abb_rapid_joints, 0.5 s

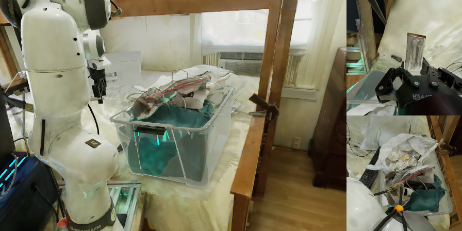R joints 58 7 46 -119 -5 127 104, 562 133 263, 4 3 -100, 100 5 4, 61. Camera -411 -270 657, 89 6 -46, 3 -100 -6
MoveAbsJ [58.3,7.0,45.6,-119.0,-5.0,126.7,104.3], vmax, fine, tool0;
g_MoveTo 60.7;

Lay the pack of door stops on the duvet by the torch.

MoveAbsJ [60.5,14.4,43.7,-124.1,-15.1,138.0,112.2], vmax, fine, tool0;
g_MoveTo 20.9;
